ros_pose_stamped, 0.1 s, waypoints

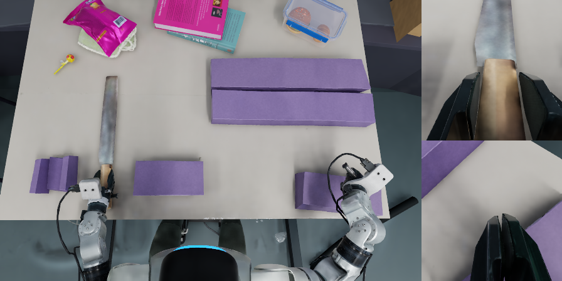R 259 -435 95, 62 -39 -68, -67 -71 -21, 0. L 243 293 21, 90 5 -43, 7 -100 4, 32. Camera 151 7 854, 24 -4 -97, 2 -100 4
right_pose: {position: {x: 0.2589, y: -0.4351, z: 0.0951}, orientation: {x: 0.834, y: -0.376, z: 0.399, w: 0.056}}
right_gripper: {position: 0.0000}
left_pose: {position: {x: 0.2426, y: 0.2926, z: 0.0205}, orientation: {x: -0.845, y: -0.042, z: -0.532, w: 0.003}}
left_gripper: {position: 0.0317}

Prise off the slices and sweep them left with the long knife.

right_pose: {position: {x: 0.2498, y: -0.4852, z: 0.1051}, orientation: {x: 0.809, y: -0.414, z: 0.411, w: 0.078}}
left_pose: {position: {x: 0.2426, y: 0.2907, z: 0.0186}, orientation: {x: -0.850, y: -0.048, z: -0.525, w: -0.007}}
left_gripper: {position: 0.0000}
